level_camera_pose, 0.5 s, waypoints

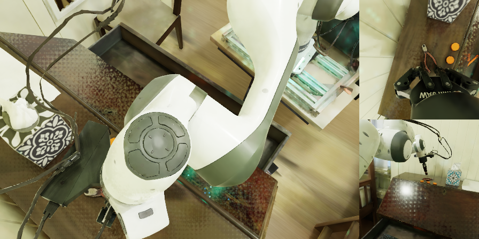R -135 582 107, -34 94 2, 34 10 93, 36. Camera 885, 0 90 44, 100 0 0
R466645277466594502534510593036

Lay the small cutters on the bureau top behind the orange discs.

R474632285467594503534509593036
